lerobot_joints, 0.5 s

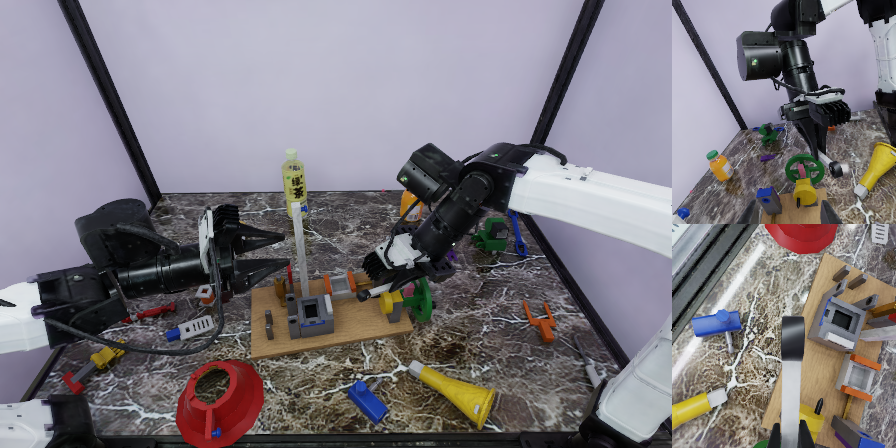R joints 48 93 87 -65 -24 -73, 200 -95 203, -9 51 -86, 85 48 20, 9. L joints -52 57 39 17 22 20, 174 78 309, 27 -96 -3, -92 -25 -32, 37. Camera -171 -6 653, 76 1 -65, 0 -100 -1
{"right_j1.pos": 48.0, "right_j2.pos": 92.9, "right_j3.pos": 86.9, "right_j4.pos": -65.0, "right_j5.pos": -23.8, "right_j6.pos": -73.2, "right_grip.pos": 9, "left_j1.pos": -51.7, "left_j2.pos": 57.4, "left_j3.pos": 38.7, "left_j4.pos": 16.9, "left_j5.pos": 22.3, "left_j6.pos": 20.2, "left_grip.pos": 38}

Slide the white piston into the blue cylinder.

{"right_j1.pos": 50.5, "right_j2.pos": 92.7, "right_j3.pos": 92.4, "right_j4.pos": -59.4, "right_j5.pos": -25.8, "right_j6.pos": -62.6, "right_grip.pos": 0, "left_j1.pos": -51.7, "left_j2.pos": 57.4, "left_j3.pos": 38.7, "left_j4.pos": 16.9, "left_j5.pos": 22.3, "left_j6.pos": 20.2, "left_grip.pos": 39}
